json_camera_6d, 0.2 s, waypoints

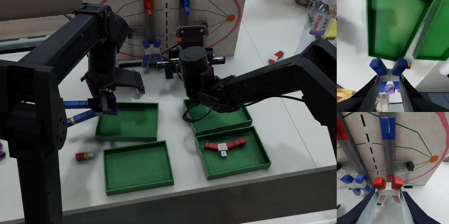R 50 -171 878, -9 -65 76, 100 -8 5, 41. L -169 -14 793, -20 64 74, 24 76 -60, 41. Camera 715, 0 -61 -79
{"right": {"position": [0.050, -0.171, 0.878], "rotation": [-0.027, -0.758, -0.652, 0.995, -0.081, 0.052], "gripper": 0.041}, "left": {"position": [-0.169, -0.014, 0.793], "rotation": [0.951, -0.060, 0.304, 0.240, 0.765, -0.598], "gripper": 0.041}}

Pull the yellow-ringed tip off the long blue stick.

{"right": {"position": [0.048, -0.185, 0.892], "rotation": [-0.054, -0.766, -0.641, 0.994, -0.100, 0.037], "gripper": 0.000}, "left": {"position": [-0.169, -0.014, 0.793], "rotation": [0.951, -0.060, 0.304, 0.240, 0.765, -0.598], "gripper": 0.000}}
